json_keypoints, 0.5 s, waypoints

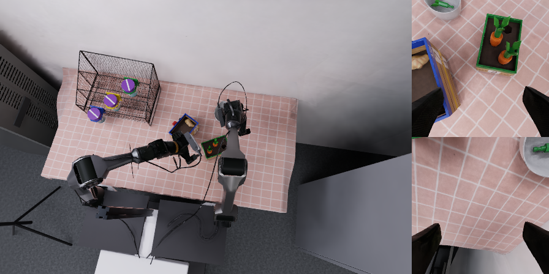R 425 -334 119, 14 -34 -93, 94 35 1, 99. L 270 -107 127, 33 -43 -84, -78 -63 2, 99. Camera -6 -209 1212, 29 4 -96, 14 -99 1
{"right": {"points": [408.9, -293.5, 231.2, 369.5, -354.6, 118.7, 481.1, -313.2, 120.2]}, "left": {"points": [230.9, -55.1, 227.9, 223.9, -144.6, 128.4, 316.6, -69.5, 125.9]}}

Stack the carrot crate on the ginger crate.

{"right": {"points": [409.2, -294.4, 231.3, 369.5, -355.5, 118.8, 481.6, -314.2, 120.2]}, "left": {"points": [246.9, -97.9, 181.3, 226.0, -187.2, 83.5, 331.6, -130.6, 82.5]}}
